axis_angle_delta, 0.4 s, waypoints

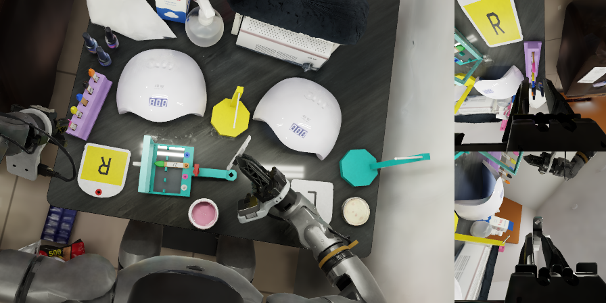R 242 -59 157, 47 84 27, -52 2 85, 13. L 253 285 128, 33 -7 -94, 19 98 0, 22. Camera 146 30 859, 15 -9 -99, 17 -98 11

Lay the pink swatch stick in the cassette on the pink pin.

right position: 0.3 0.4 -0.1; rotation: -0.84 -0.37 0.39 6.1; gripper: 0.8
left position: 0.0 0.1 0.0; rotation: 0.99 -0.12 0.03 0.3; gripper: 2.2
